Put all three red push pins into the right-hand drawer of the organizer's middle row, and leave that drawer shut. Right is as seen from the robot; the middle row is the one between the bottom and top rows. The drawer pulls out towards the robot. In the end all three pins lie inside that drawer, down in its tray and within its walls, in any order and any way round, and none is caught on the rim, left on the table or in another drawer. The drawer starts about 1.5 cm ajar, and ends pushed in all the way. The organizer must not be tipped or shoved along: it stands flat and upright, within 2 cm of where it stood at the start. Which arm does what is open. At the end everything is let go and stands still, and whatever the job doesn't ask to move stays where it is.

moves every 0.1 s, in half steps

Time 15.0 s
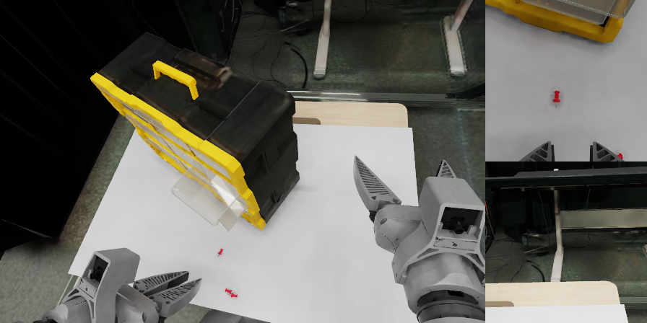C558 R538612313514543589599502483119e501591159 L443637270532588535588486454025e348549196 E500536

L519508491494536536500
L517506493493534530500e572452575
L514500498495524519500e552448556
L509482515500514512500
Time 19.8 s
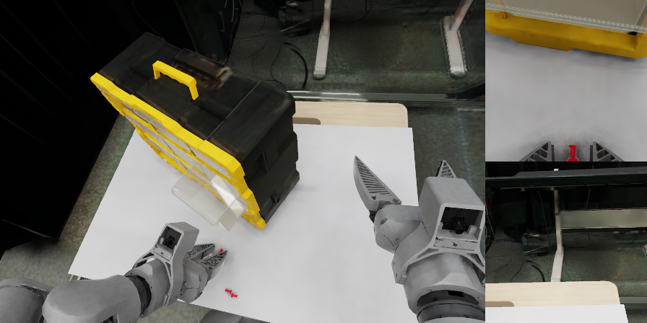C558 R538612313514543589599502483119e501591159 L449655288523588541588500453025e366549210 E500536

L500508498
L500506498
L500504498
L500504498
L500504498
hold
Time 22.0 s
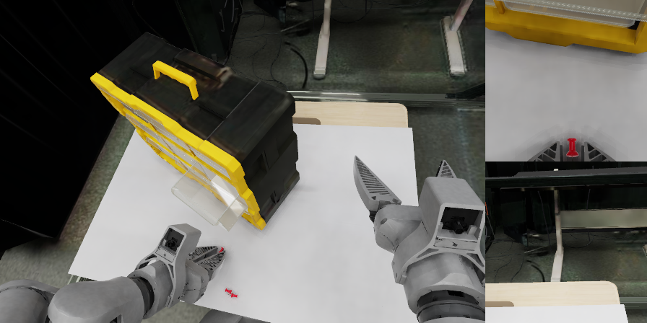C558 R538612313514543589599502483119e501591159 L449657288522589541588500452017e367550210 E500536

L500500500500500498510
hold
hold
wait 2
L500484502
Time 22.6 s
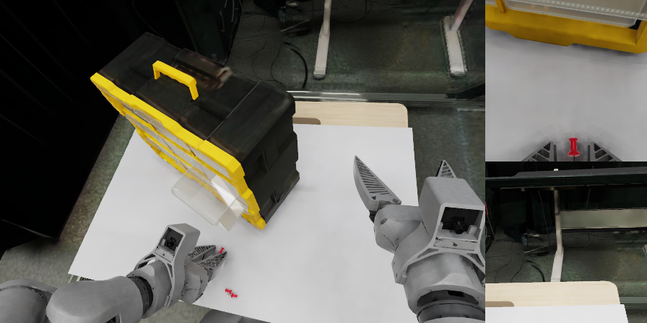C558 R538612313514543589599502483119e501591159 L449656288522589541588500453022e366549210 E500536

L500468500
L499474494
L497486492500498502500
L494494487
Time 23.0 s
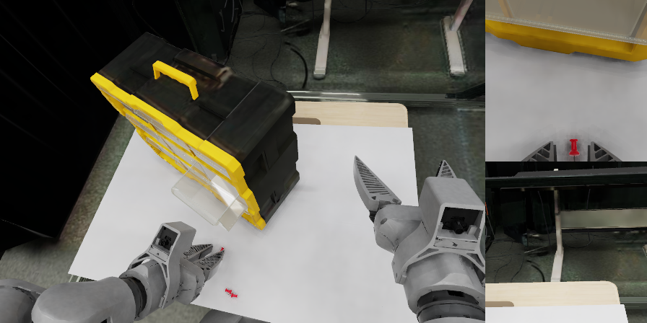C558 R538612313514543589599502483119e501591159 L449652287521588541588500453022e365548209 E500536

L498498490
L499502494
hold
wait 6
L503506506
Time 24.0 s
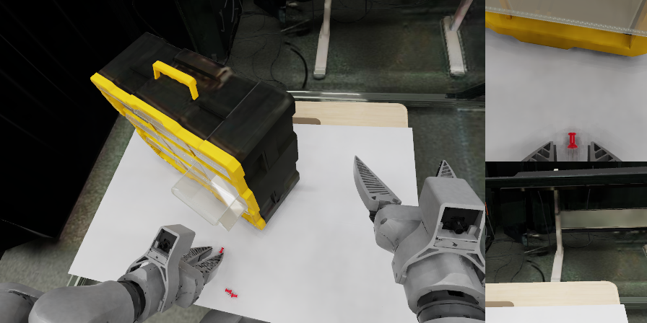C558 R538612313514543589599502483119e501591159 L449652286521589541589500454022e365549209 E500536

L506510511
L507510515
L507506515
L504506511
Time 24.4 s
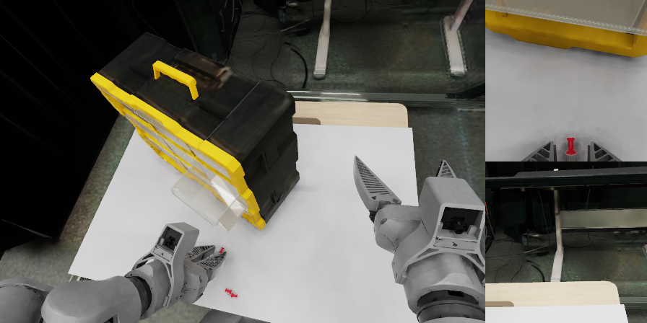C558 R538612313514543589599502483119e501591159 L450655287521589540589500454022e366549210 E500536

L501510508
L501506506
L501506504
L500508502
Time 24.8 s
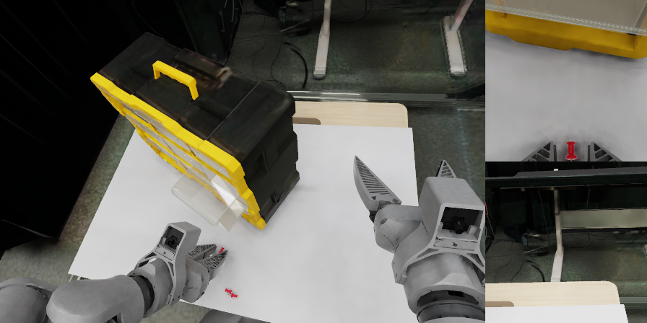C558 R538612313514543589599502483119e501591159 L450656288522589541589500454022e367549210 E500536

L498506502
L498506502
L498504502
hold
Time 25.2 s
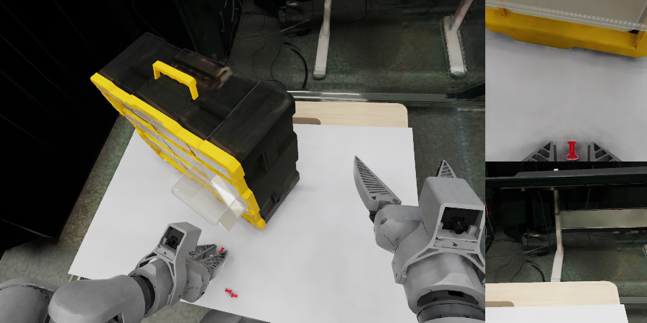C558 R538612313514543589599502483119e501591159 L450656288522589541589500454022e367550210 E500536

hold
hold
L500502500500500500485
L500502500500498500485
hold
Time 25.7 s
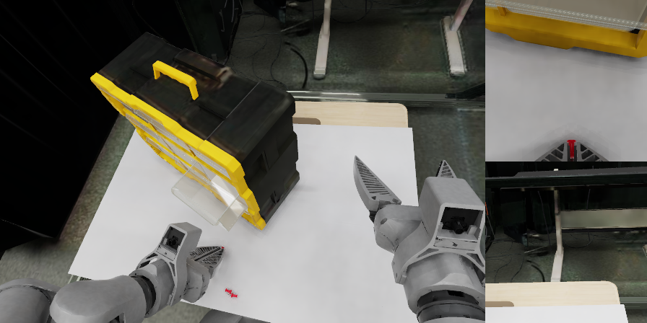C558 R538612313514543589599502483119e501591159 L450656288521589541589500454003e367550210 E500536

L500500500500500500505
hold
hold
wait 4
L500500500500500500518
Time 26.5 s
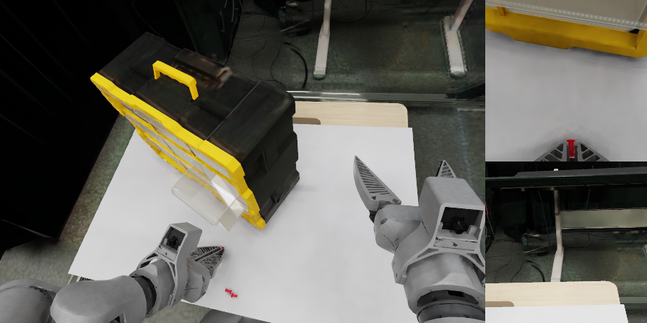C558 R538612313514543589599502483119e501591159 L450656288521589541589500454008e367550210 E500536

L500500500500500500518
L500500500500500500509
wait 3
L500500502
L503500506
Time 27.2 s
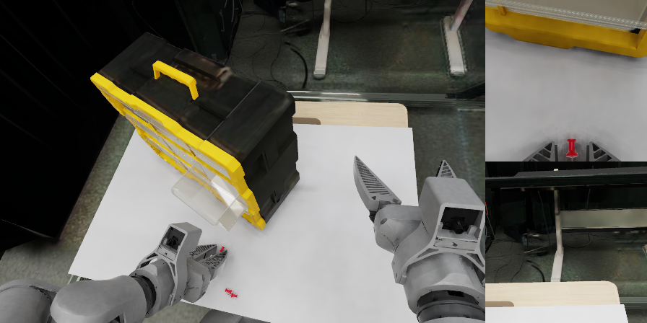C558 R538612313514543589599502483119e501591159 L450656288521589541589500454020e367550210 E500536

L503502506
L503500504
L500500500
hold
hold
hold
L502500502
L503500504
L500500500
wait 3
L500500502
L503498504
L503498504
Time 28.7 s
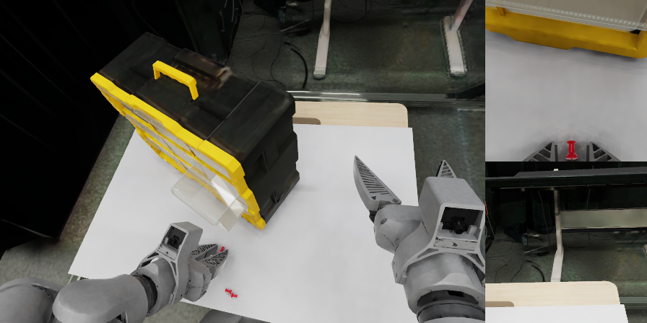C558 R538612313514543589599502483119e501591159 L450657289521589541589500454021e368550210 E500536

L501500504
hold
hold
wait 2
L500500502500500500487
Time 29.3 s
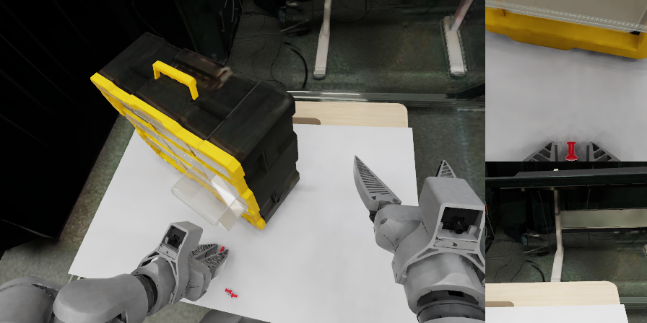C558 R538612313514543589599502483119e501591159 L450657289521589541589500454016e368550210 E500536

L500500502500500500487
hold
hold
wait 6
L500474500
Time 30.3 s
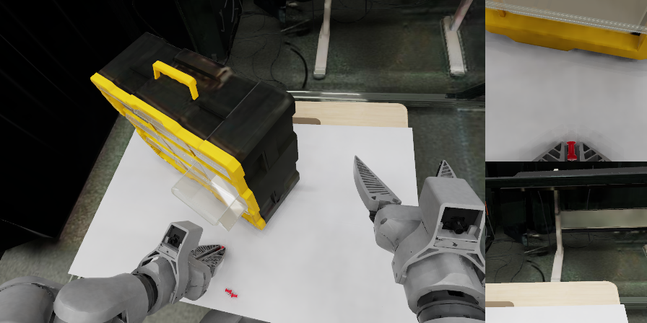C558 R538612313514543589599502483119e501591159 L450657289521589541589500454007e368550210 E500536

L500448500
L498414500500502500500
L494396501500504500500
L489386506502508500500
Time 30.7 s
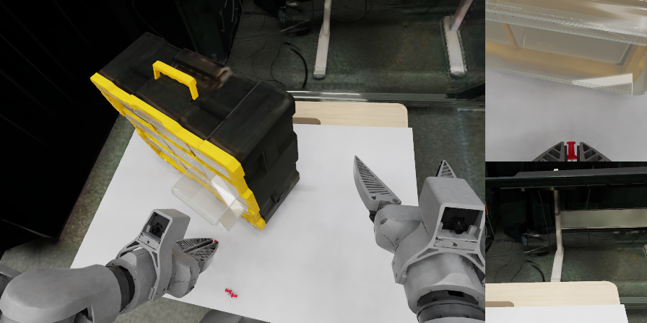C558 R538612313514543589599502483119e501591159 L450639289522589540588500452007e364543211 E500536

L487388504500510500500
L485386505500508500500
L485384507502508500500
L485384505502510500500
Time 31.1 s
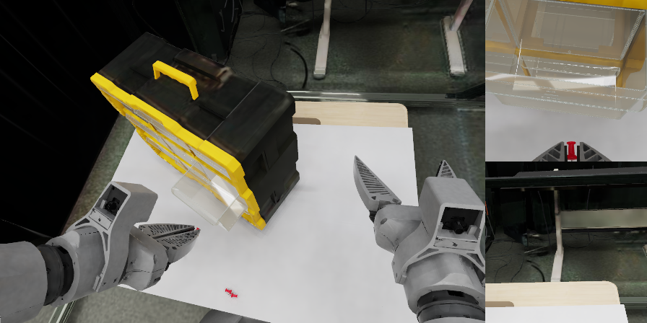C558 R538612313514543589599502483119e501591159 L447617289525589538585499447007e361531212 E500536

L485384505502510500500e484412503
L495388519498510502500e513400514
L505378542499510504500
L527418552495510505500
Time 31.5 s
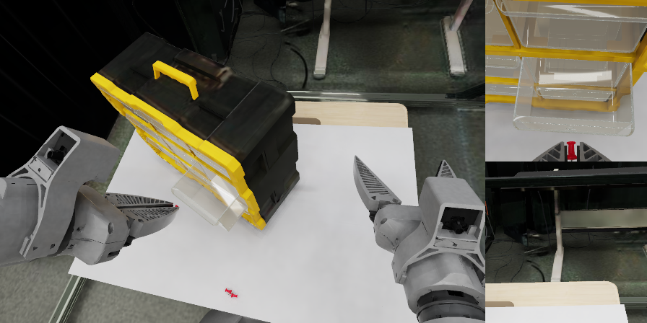C558 R538612313514543589599502483119e501591159 L446597294525590535581500441007e366515215 E500536

L544462555489508508500
L547486551487508508500e642400524
L547498547493506505500
L541516550497504505500e632454502
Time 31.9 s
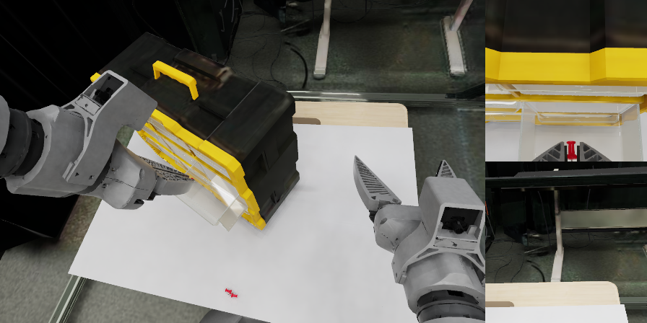C558 R538612313514543589599502483119e501591159 L452599303521594526578500438007e389502220 E500536

L537532524494504503500e617474496
L528532520
L518544511
L504560501
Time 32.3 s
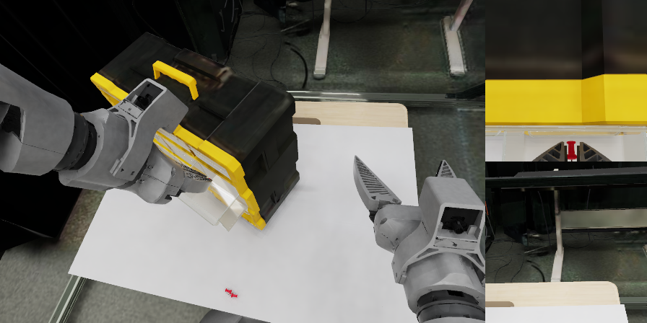C558 R538612313514543589599502483119e501591159 L456607307521595525577500436007e401502220 E500536

L502540498
L502534498
L500534500
L500536498e514508500
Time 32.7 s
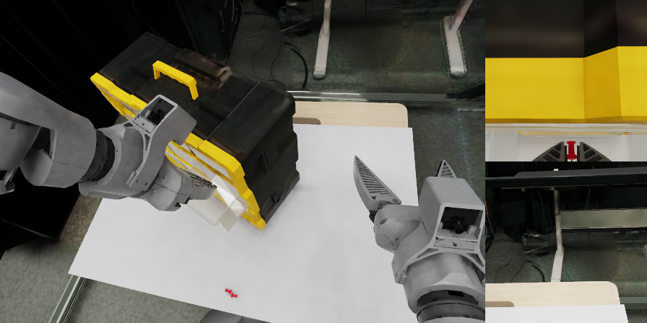C558 R538612313514543589599502483119e501591159 L456614307520595525577500436007e402505221 E500536

L502530498e516504499
L509508505
L508510501
L506516499
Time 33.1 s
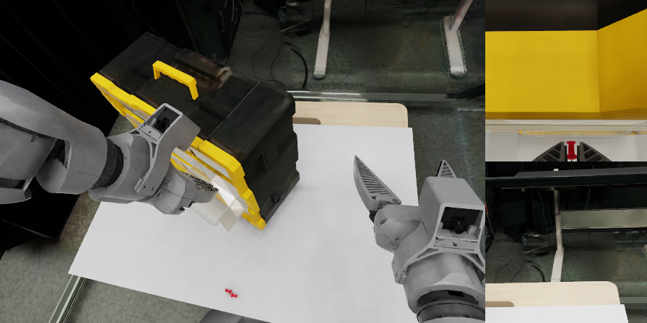C558 R538612313514543589599502483119e501591159 L456617307520595525577501436007e403506221 E500536

L506520497
L504518497
L502516498
L500512498
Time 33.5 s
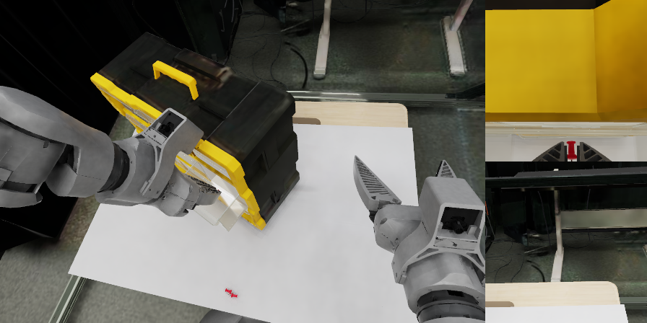C558 R538612313514543589599502483119e501591159 L457619307521595525577500436007e404507221 E500536

L500508498
L500506498
L500506498
L502506498
L502506498
